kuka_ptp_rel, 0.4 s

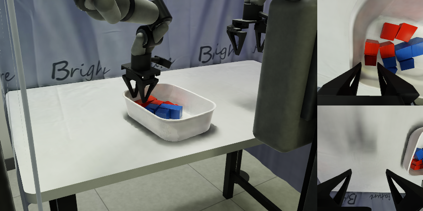R joints -19 82 -20 -141 -21 -47 -84, 303 -183 171, -3 1 -100, 4 100 1, 89. L joints -44 47 -67 -116 -2 70 -45, 398 149 52, 8 2 -100, -96 -25 -9, 41. Camera -378 548 390, 79 -47 -39, -51 -86 0

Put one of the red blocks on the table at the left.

R: PTP_REL {A1 -1.65, A2 0.10, A3 -2.20, A4 0.00, A5 -0.96, A6 0.62, A7 0.79}
L: PTP_REL {A1 1.86, A2 -0.88, A3 0.04, A4 1.86, A5 -0.83, A6 -1.11, A7 1.08}
L: GRIP(39.8)
